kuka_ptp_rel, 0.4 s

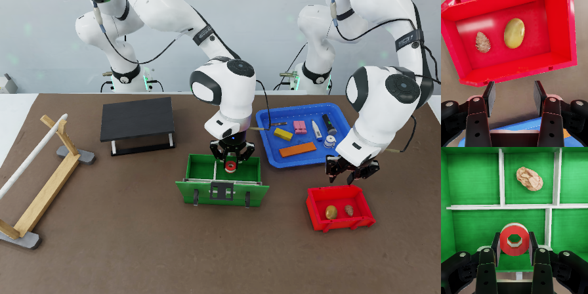R joints 31 25 11 -104 -20 133 60, 515 22 55, 19 -3 -98, -7 -100 1, 36. L joints -31 13 20 -111 -8 126 5, 606 336 112, 3 -3 -100, -13 -99 3, 48. Camera 1034 -25 847, -60 1 -80, 1 100 1

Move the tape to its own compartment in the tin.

R: PTP_REL {A1 -8.88, A2 -3.07, A3 1.26, A4 -2.82, A5 4.46, A6 3.12, A7 -28.90}
R: GRIP(0.3)
L: PTP_REL {A1 3.09, A2 3.50, A3 0.02, A4 2.57, A5 -1.11, A6 -23.80, A7 -3.19}
L: GRIP(48.3)
